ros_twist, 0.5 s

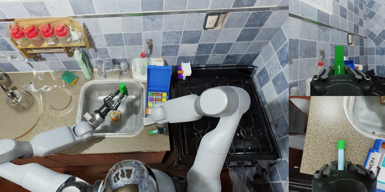R 327 -114 14, 0 0 -100, 98 18 0, 24. L 503 75 223, 70 -70 15, -71 -71 0, 26. Camera 21 -42 1143, 43 1 -90, -3 -100 -2

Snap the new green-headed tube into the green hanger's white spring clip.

right_twist: {linear: {x: 0.001, y: 0.002, z: 0.093}, angular: {x: 0.01, y: 0.00, z: -0.01}}
right_gripper: {position: 0.000}
left_twist: {linear: {x: 0.000, y: 0.000, z: 0.000}, angular: {x: 0.00, y: 0.00, z: 0.00}}
left_gripper: {position: 0.000}
